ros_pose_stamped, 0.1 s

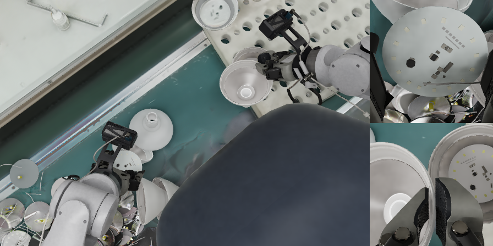R 298 -280 188, 57 33 -75, 2 -92 -38, 5. L 311 109 133, 18 -31 -94, -85 -53 1, 75. Camera 190 25 1049, 13 -10 -99, -62 -78 0
right_pose: {position: {x: 0.2981, y: -0.2805, z: 0.1881}, orientation: {x: -0.935, y: 0.050, z: -0.295, w: 0.190}}
right_gripper: {position: 0.0047}
left_pose: {position: {x: 0.3109, y: 0.1095, z: 0.1333}, orientation: {x: 0.860, y: -0.478, z: 0.154, w: 0.092}}
left_gripper: {position: 0.0746}

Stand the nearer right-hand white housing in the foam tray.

right_pose: {position: {x: 0.2707, y: -0.2984, z: 0.1811}, orientation: {x: -0.923, y: 0.020, z: -0.332, w: 0.193}}
right_gripper: {position: 0.0000}
left_pose: {position: {x: 0.3046, y: 0.0734, z: 0.1462}, orientation: {x: 0.840, y: -0.512, z: 0.154, w: 0.095}}
left_gripper: {position: 0.0639}
